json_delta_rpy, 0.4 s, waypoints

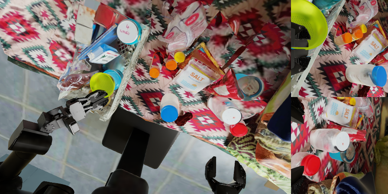R 262 -336 211, 77 22 -60, 27 -96 0, 82. L 269 265 172, 44 -53 -72, -86 -49 -16, 4. Camera 610 91 797, -39 0 -92, 37 -91 -16

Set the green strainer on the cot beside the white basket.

{"right": {"grip": 0.99}, "left": {"position": {"x": -9.3, "y": -25.1, "z": 18.7}, "rotation": {"roll": -2.0, "pitch": -1.0, "yaw": -0.9}, "grip": 0.00}}
